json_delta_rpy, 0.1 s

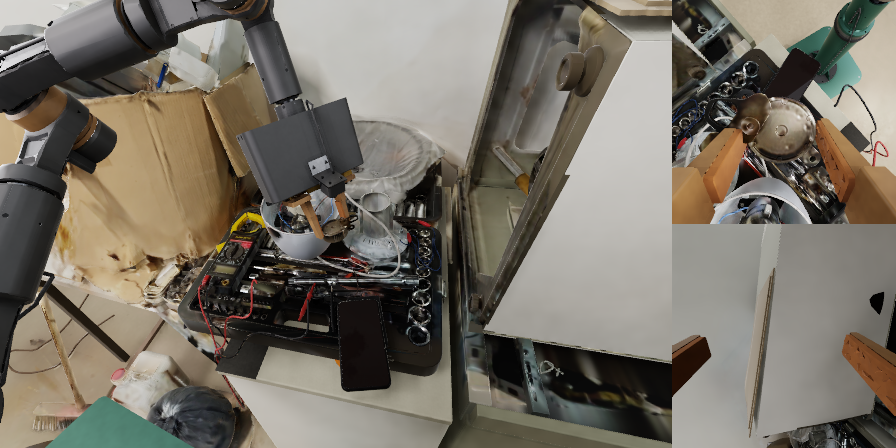R 297 -445 469, 96 -16 -22, -25 -19 -95, 72. L 433 178 212, -23 -37 -90, -85 52 0, 37. Base. Head 24 43. Camera 140 23 506, 66 34 -67, 39 -92 -7

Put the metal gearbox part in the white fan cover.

{"right": {"position": {"x": 15.8, "y": 25.6, "z": -9.8}, "rotation": {"roll": -2.8, "pitch": 1.2, "yaw": 2.7}}, "left": {"grip": 0.45}}
